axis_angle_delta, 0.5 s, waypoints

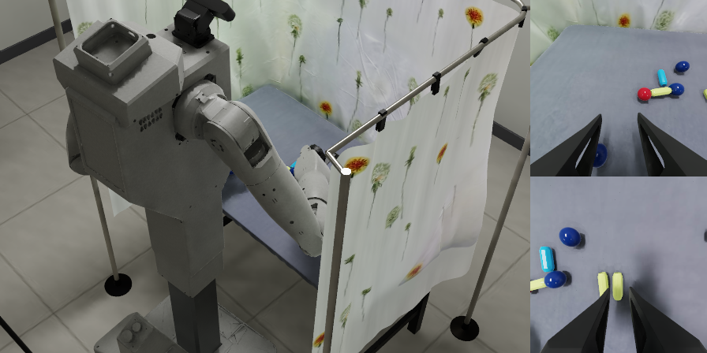R 519 -129 54, 35 8 -93, -7 -99 -11, 28. L 451 143 88, 76 3 -65, 4 -100 1, 53. Base. Head 0 57. Camera -998 -1182 1989, 53 45 -72, 65 -76 0

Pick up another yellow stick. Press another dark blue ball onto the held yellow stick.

right position: 0.1 0.1 0.1; rotation: -0.53 0.24 -0.81 0.7; gripper: 3.0
left position: -3.8 2.8 -1.2; rotation: 0.12 0.21 0.97 7.8; gripper: 5.3
base: 0.0 0.0 0.0
